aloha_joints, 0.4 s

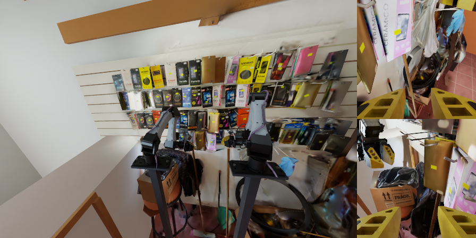R joints -18 142 49 18 -77 -70, 340 -191 198, 35 91 -22, 92 -38 -7, 37. L joints -13 159 43 86 52 15, 324 41 153, 34 -89 -31, -90 -40 16, 26. Camera -411 1 694, 91 18 -37, 16 -98 -8
[-0.222, 2.773, 0.742, 1.505, 0.911, 0.261, 0.28, -0.311, 2.480, 0.860, 0.316, -1.341, -1.229, 0.39]

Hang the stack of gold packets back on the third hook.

[-0.197, 2.495, 0.660, 1.524, 0.948, 0.232, 0.37, -0.299, 2.379, 0.866, 0.580, -1.382, -0.918, 0.42]
